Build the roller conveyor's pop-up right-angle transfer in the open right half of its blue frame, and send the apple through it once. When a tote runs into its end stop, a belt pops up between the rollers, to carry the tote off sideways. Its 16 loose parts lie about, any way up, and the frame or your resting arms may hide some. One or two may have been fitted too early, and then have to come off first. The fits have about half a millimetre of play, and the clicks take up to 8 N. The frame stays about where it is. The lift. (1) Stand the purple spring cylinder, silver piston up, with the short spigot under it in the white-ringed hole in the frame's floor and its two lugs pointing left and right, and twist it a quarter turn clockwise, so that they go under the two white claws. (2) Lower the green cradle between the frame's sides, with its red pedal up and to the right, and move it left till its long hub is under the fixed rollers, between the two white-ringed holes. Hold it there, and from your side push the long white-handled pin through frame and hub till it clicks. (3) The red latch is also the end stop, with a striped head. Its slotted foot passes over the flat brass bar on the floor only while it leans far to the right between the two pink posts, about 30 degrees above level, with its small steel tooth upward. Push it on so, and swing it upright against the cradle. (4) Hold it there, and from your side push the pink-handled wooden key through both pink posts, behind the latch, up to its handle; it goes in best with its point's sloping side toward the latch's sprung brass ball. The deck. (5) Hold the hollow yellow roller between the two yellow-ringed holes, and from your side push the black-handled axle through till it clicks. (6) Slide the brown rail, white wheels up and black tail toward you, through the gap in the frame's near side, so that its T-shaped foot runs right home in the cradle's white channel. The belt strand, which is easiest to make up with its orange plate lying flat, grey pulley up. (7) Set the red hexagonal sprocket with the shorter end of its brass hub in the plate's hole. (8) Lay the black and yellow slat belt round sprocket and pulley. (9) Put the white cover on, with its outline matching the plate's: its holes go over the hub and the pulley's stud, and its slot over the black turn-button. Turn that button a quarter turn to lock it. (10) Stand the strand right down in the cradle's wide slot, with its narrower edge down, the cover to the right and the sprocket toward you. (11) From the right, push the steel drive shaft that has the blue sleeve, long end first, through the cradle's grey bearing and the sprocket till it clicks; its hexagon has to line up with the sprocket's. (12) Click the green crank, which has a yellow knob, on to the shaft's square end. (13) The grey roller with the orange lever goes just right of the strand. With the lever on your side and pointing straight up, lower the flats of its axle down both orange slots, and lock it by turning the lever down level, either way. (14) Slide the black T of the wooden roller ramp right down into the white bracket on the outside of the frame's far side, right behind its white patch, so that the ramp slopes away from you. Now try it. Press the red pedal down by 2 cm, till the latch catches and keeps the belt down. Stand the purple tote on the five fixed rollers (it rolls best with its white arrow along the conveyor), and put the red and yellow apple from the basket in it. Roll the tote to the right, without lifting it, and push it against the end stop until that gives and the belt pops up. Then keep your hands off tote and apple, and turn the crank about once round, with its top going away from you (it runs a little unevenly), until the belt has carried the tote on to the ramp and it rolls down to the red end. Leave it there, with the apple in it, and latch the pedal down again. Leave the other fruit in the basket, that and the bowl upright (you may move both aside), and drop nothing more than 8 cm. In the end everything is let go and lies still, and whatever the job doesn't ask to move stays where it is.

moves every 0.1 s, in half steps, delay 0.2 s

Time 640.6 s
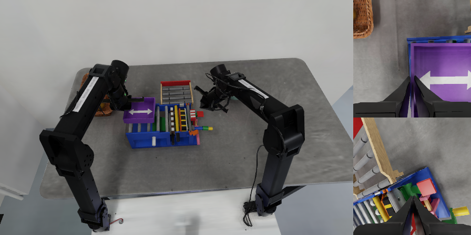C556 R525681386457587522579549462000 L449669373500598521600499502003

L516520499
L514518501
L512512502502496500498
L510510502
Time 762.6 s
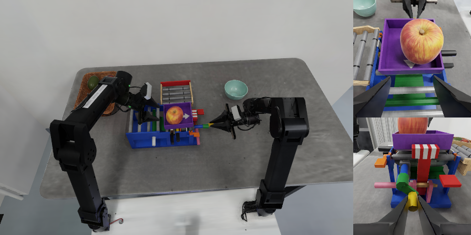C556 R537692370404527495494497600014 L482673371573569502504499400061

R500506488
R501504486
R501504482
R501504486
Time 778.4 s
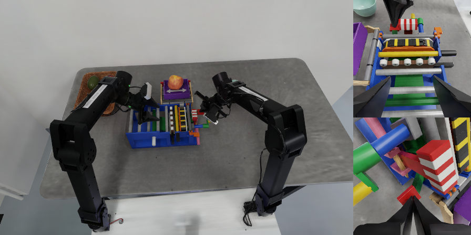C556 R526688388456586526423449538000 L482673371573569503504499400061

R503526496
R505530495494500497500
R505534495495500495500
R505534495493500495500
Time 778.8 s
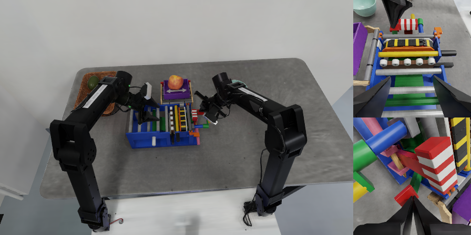C556 R526689389454585527424447536000 L482673371573569503504499400061

R507536493493500495500
R507538493493500495500
R507536493495500495500
R507532493495500495500
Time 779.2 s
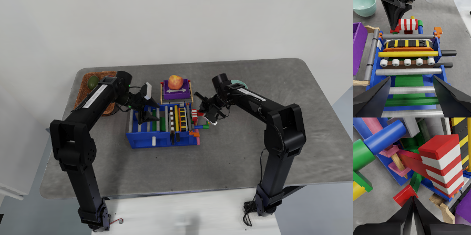C556 R526690389454584527424447536000 L482673371573569503504499400061

R507528493493500495500
R508526491493500493500
R508526491493500493500
R508524491493500495500
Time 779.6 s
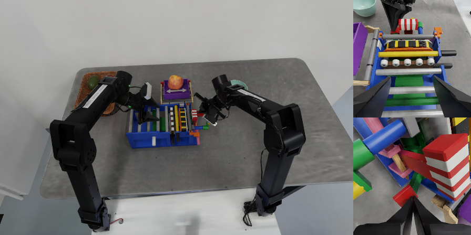C556 R526691389453584527424446536000 L482673371573569503504499400061

R508524491493500495500
R508524491493500495500
R508524491495500493500
R508530491493500493500
R508534491493500495500
R508532491495500495500
R507530493495500495500
R508528491493500493500
R508526491493500493500
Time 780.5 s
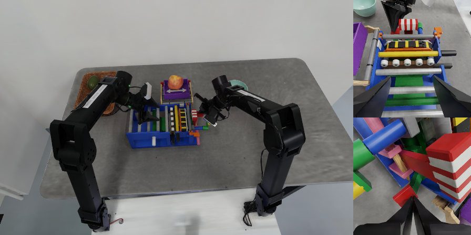C556 R525692389453584527424446536000 L482673371573569503504499400061

R508526491493500493500
R508526491493500493500
R508526491493500493500
R508524491493500493500
R508510491493500493500
R508494491493500493500
R508484489493500495500
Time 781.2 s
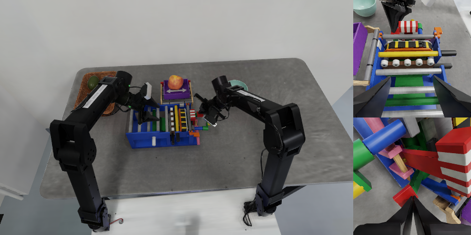C556 R525693389453584527424446536000 L482673371573569503504499400061

R506474491495500495500
R502462498
R500456500
R500458498
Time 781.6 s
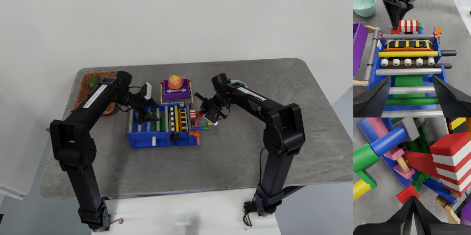C556 R527690387456587524422450539000 L482673371573569503504499400061

R500458498
R500474498
R500488498
hold
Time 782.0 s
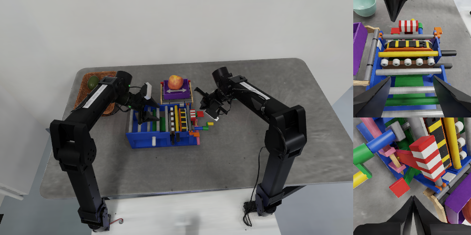C556 R527682388457587524422450538000 L482673371573569503504499400061

hold
hold
hold
hold
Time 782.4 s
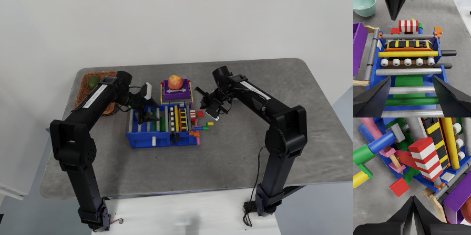C556 R527682387457587524422451539000 L482673371573569503504499400061

hold
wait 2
R520492500497516504540 L472492497497486506500
R538482501493530507540 L446484494494472511500
R551476499488542508540 L428480491491460515500
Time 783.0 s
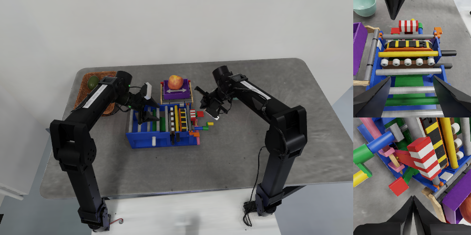C556 R527681387457587524423450539005 L481673371573569503505499400061

R551480497486544508520 L427486489487458514500
R550484491486544508507 L429490485488458512500
R550484491486544508500 L430492483488458512500
R550482491488544508500 L433490480490458512500
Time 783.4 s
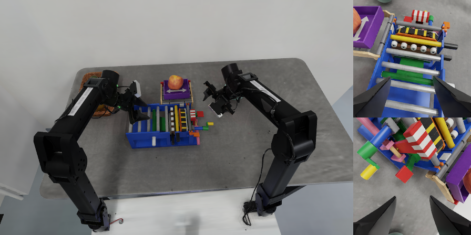C556 R535676387459586530436450558050 L469668370565574516527497404061

R551484489488544510500 L433490478490456510500
R549484487488544510500 L433492476490456508500
R549484487488546510500 L433494476490456508500
R548486484490546512500 L436496472493456507500
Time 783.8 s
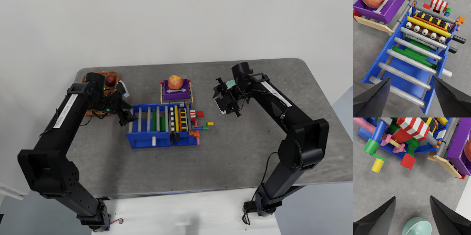C556 R545672386464586535457451576050 L456665366554580528551495414061

R548486484490544512500 L438496471493456507500
R548486484492544513500 L440496471495454505500
R546486484492544513500 L440496471495454505500
R544488480492544513500 L441496469497454506500
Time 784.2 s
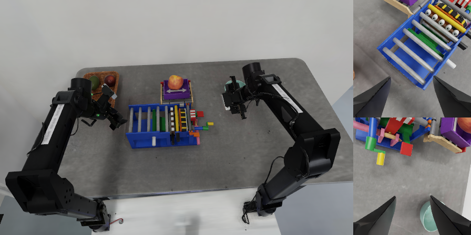C556 R553669383468586539482454587050 L445664361541583538573495431061

R542488479492544513500 L441496467497456504500
R542488479492544513500 L443498465499456504500
R542488479494544513500 L445500466499454504500
R543490477494544513500 L448500464499454504500
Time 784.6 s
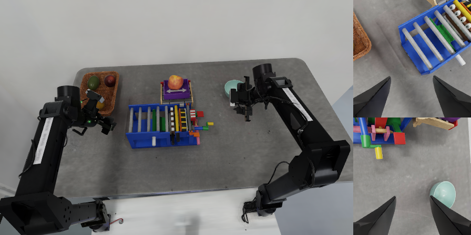C556 R561666379474586543509458590050 L434662354527584546589497454061

R541490475493544515500 L448500464502454502500
R539492475495544515500 L448500462504454503500
R539492475495544515500 L450500461504454503500
R537490474495544515500 L450500461504454503500
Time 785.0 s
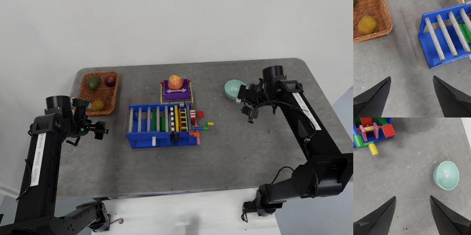C556 R569663375479586547536463585050 L425662347512585552598498480061

R537492474497544516500 L452500461506454501500
R536494472497544516500 L454502459506454501500
R535494474498544514500 L457502458508454501500
R533494473498544514500 L470502474506470501500
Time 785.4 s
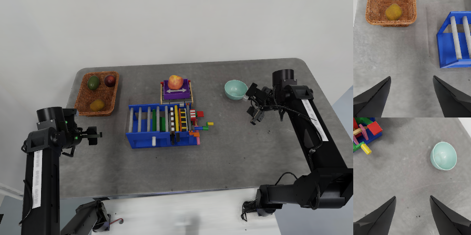C556 R576661370484585549561469573050 L417662339497583555600499507061

R534494472499544516500 L483500491502486502500
R534494470501544516500 L492500501
R532496469501544516500 L496500501
R530496471501544516500 L496498501
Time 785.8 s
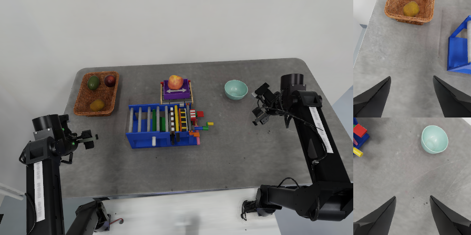C556 R582659364491585552580476554050 L413662335489582555598499522061

R530496471501544516500 L496498501
R528498468501544514500 L496498501
R528498468501544514500
R518500481502528511500
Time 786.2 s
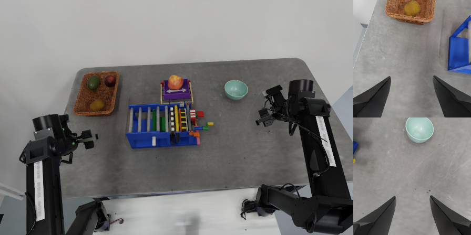C556 R587658359497584554594484531050 L413662335488583555597499523061

R517500485503526509500
R515500482503526509500
R518498481503528509500
R512500488503518507500
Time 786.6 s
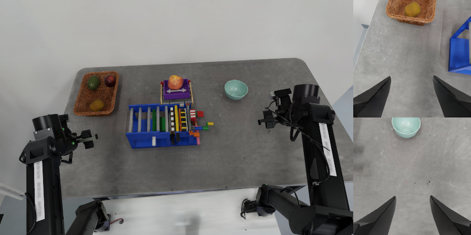C556 R590658354501584554599491512050 L412662335487582556597499523061

R510502492503516505500
R510502490503516505500
R512500488503518507500
R512498488503518507500
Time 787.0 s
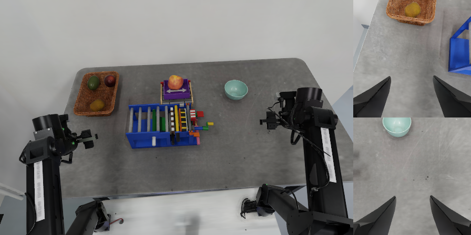C556 R591658352504584554600495501050 L412662335487582556597499523061

R510500488503518505500
R507500493504512503500
R507500497502508500500
R506500501
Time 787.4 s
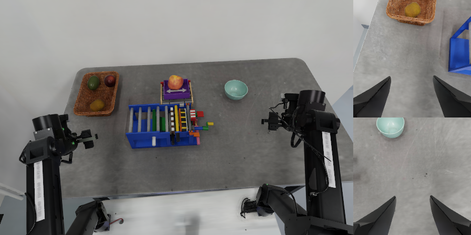C556 R593658349506583555600499491050 L412662335487582556597499523061

R504500501
R504500501
R504500501
hold
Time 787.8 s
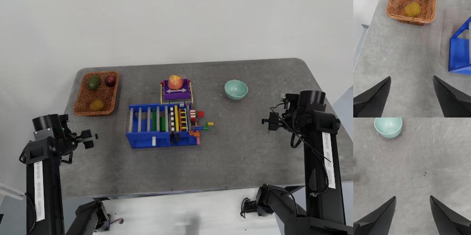C556 R593658349506583555599500489050 L412662335487582556597499523061

hold
hold
hold
hold
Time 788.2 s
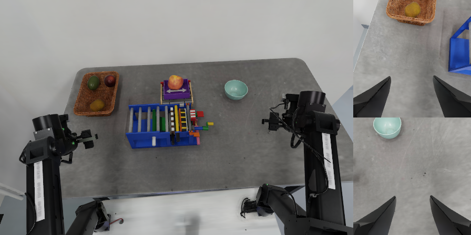C556 R593658349507583555599499489050 L412662335487582556597499523061

hold
hold
hold
hold
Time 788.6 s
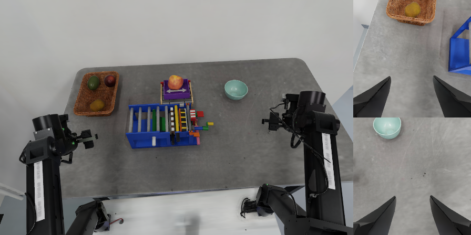C556 R593658349507583555599499488050 L412662335487582556597499523061

hold
hold
hold
hold
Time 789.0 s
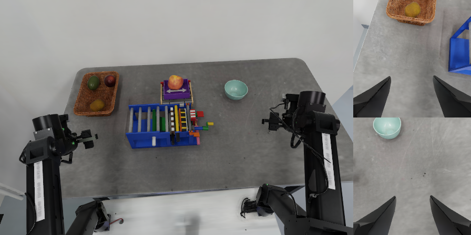C556 R593658349507583555599499488050 L412662335487582556597499523061

hold
hold
hold
hold
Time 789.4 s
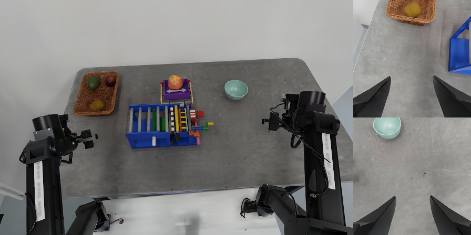C556 R593658349507583555599499488050 L412662335487582556597499523061

done
